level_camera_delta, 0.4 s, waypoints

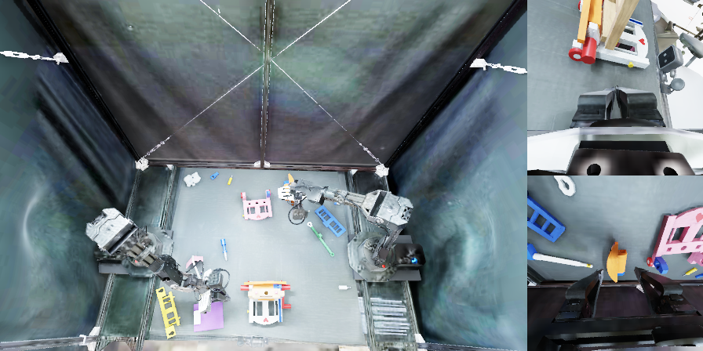R 156 1134 512, -2 96 27, -100 -1 -5, 60. L -109 1161 89, 77 60 -22, 0 -35 -94, 0. Camera 1215, 2 88 47, 100 -2 0

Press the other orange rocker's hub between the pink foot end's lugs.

R501506503499501500502 L500500500
